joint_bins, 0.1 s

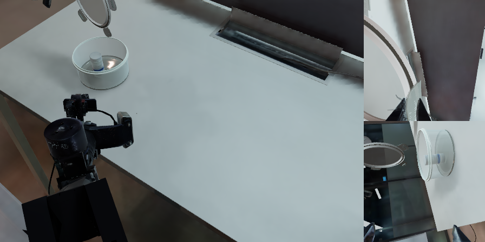R joints 59 97 44 39 15 98, 281 92 154, 69 68 -25, -24 -10 -96, 67. L joints 7 95 85 -16 12 -82, 514 330 286, 89 -10 -44, 43 -8 90, 9. Camera 4 -390 748, 50 39 -77, 62 -78 0

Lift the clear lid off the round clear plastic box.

128 128 128 128 128 128 194 131 130 131 126 129 131 0
